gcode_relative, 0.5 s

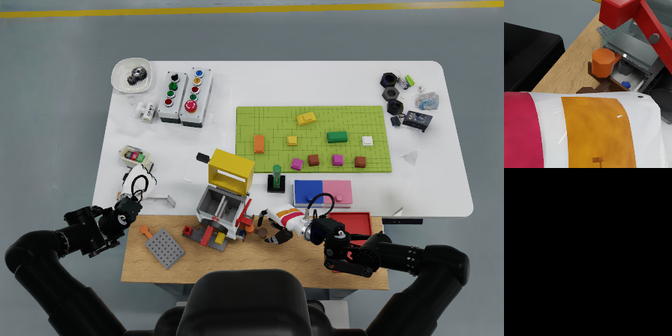R 321 -38 84, -34 78 -53, 91 41 0, 40, tips -71 108 182, -80 175 201, -69 120 145, -87 120 134, -108 124 127. L 447 352 45, -4 33 -94, 94 -31 -15, 34, tips -1 139 171, 4 196 183, 17 144 132, 32 153 122, 53 161 116. Camera 19 -29 1207, 41 2 -91, 2 -100 -2

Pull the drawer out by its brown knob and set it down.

T1 G91 G1 X-1.0 Y-1.2 Z0.6 A-0.1 B0.0 C-0.1 S11.1
T1 M100 (thumb) 0.5 3.4 -0.3
T1 M100 (index) 0.3 -8.1 -0.5
T2 G91 G1 X0.0 Y0.0 Z0.0 A0.0 B0.0 C0.0 S37.6
